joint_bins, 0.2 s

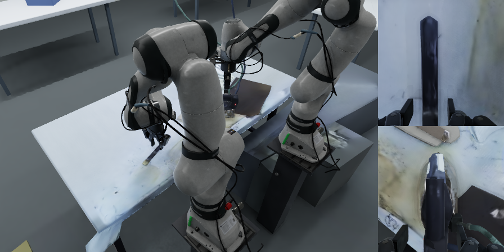R joints -2 -14 14 -154 5 140 -36, 394 -226 168, 0 0 -100, 68 -74 0, 64. L joints 6 13 -15 -150 13 161 50, 417 220 31, -1 1 -100, -95 -31 0, 47. Camera -326 682 950, 55 -49 -68, -67 -74 0

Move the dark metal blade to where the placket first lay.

128 128 128 128 128 128 128 184 127 131 130 129 130 130 126 135
